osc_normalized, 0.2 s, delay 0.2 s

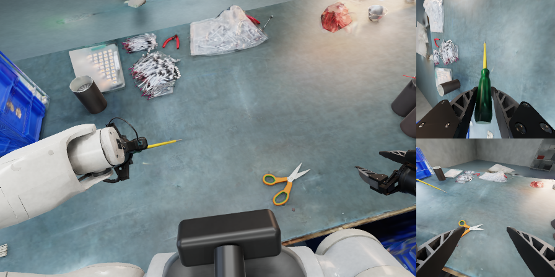R 254 -401 283, 75 32 -59, 39 -92 0, 82. L 384 253 285, 47 6 -88, -87 -15 -48, 23. Camera 1 4 914, 53 1 -85, -10 -99 -8

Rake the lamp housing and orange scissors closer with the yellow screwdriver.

[0.000, 0.000, 0.000, 0.000, 0.000, 0.000, -1.00, 0.018, 0.352, -0.131, -0.091, -0.090, 0.127, 1.00]
